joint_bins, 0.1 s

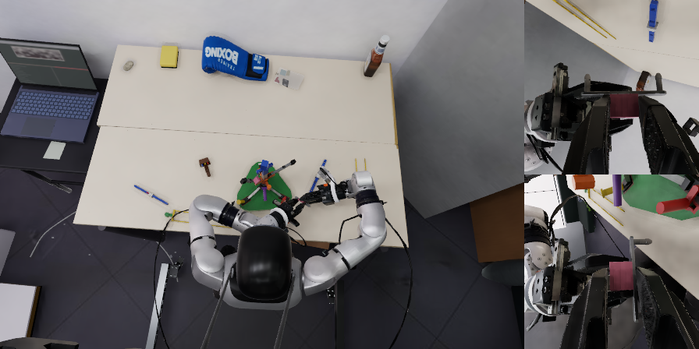R joints -84 -69 79 28 96 84 65, 241 -119 141, -16 88 -45, 3 -45 -89, 19. L joints -73 28 -83 -36 83 9 -66, 231 -107 139, 60 -66 -45, 56 75 -35, 19. Camera -13 14 1079, 33 1 -94, 6 -100 1

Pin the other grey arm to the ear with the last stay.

128 128 128 128 128 128 129 94 128 128 128 128 128 128 128 0
